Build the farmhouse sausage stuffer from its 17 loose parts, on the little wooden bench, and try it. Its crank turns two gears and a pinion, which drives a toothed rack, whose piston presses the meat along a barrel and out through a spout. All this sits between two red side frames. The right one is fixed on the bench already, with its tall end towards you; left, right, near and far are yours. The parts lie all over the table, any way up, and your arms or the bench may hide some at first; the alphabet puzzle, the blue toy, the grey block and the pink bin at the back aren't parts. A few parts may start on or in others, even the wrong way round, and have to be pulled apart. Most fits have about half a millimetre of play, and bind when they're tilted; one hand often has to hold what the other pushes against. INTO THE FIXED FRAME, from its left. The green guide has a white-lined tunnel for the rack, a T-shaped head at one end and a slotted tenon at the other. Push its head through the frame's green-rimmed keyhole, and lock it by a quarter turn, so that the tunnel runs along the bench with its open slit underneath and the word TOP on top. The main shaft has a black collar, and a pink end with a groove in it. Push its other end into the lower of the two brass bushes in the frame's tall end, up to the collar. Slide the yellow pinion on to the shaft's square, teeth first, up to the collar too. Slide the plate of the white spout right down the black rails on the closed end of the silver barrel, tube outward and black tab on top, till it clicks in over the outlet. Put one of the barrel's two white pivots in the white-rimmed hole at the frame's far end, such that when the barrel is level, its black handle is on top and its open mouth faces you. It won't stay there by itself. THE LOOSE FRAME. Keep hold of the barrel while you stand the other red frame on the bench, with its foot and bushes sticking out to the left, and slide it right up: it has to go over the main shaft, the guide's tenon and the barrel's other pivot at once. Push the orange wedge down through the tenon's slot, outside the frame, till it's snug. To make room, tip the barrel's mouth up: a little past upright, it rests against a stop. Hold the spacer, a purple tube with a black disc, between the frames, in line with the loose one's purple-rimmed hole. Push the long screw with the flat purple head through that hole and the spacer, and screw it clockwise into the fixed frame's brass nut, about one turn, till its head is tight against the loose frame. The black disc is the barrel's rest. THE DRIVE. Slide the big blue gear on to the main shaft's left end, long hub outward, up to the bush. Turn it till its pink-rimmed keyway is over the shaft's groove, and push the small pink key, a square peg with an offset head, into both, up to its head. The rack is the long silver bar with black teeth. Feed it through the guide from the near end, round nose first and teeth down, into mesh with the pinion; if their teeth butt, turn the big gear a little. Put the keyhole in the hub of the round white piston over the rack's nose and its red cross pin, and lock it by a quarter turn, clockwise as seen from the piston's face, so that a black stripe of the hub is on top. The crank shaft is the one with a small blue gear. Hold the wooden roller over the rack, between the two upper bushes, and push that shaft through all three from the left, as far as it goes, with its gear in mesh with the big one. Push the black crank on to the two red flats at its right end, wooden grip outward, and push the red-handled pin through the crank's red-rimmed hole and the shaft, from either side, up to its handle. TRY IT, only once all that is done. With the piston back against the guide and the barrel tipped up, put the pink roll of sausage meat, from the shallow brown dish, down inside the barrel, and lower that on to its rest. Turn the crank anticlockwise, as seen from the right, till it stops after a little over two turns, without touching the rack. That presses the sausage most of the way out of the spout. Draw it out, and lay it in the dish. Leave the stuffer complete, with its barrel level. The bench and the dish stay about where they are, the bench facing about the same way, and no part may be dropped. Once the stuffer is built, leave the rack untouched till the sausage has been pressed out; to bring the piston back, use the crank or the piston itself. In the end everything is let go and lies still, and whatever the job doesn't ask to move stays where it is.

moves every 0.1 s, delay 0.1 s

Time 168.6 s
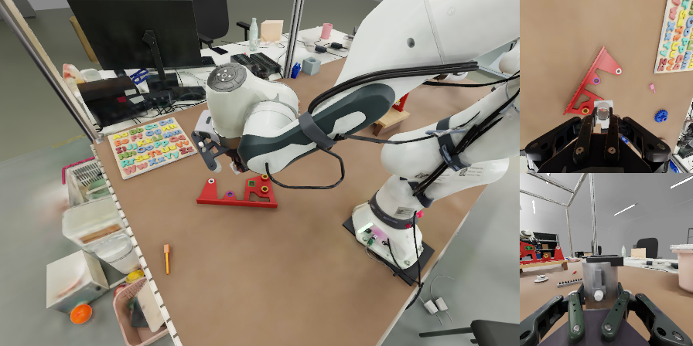C550 R778649620400500508508501600065e827543565 L496628371502594533452472583028e590507312

L555450623520540509490e513493517
L566449620520541509490e514493516
L577449614521541509490e515494515
L586449607522541509490e516494514
L594450598522540509490e518495512
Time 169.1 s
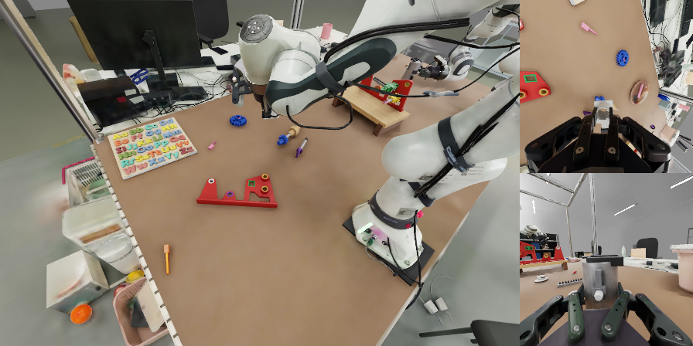C550 R778649620400500508508501600065e827543565 L524611421518584552503447585028e595504321

L599452588523538508490e518495511
L603454578523536508490e519496509
L604457566523534507490e519496507
L604460555522532507490e519497506
L600463545521530506490e518498504
